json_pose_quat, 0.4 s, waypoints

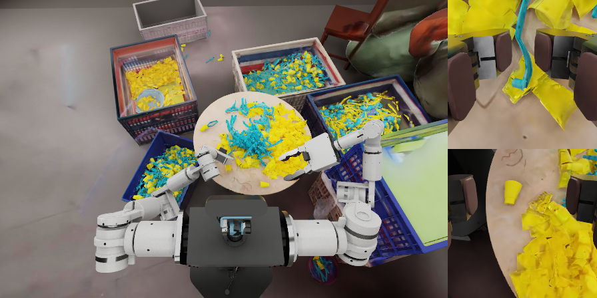R 387 -286 173, -5 64 -76, 100 8 0, 101. L 533 16 24, 39 -25 -89, -54 -84 0, 34. Camera -102 27 1354, 46 1 -89, 0 -100 -1
{"right": {"position": [0.387, -0.286, 0.173], "rotation": [0.254, -0.635, -0.691, -0.233], "gripper": 0.101}, "left": {"position": [0.533, 0.016, 0.024], "rotation": [0.069, 0.932, -0.273, 0.229], "gripper": 0.034}}

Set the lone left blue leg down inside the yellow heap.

{"right": {"position": [0.388, -0.286, 0.174], "rotation": [0.252, -0.637, -0.690, -0.232]}, "left": {"position": [0.534, 0.017, 0.019], "rotation": [0.071, 0.931, -0.273, 0.232], "gripper": 0.038}}
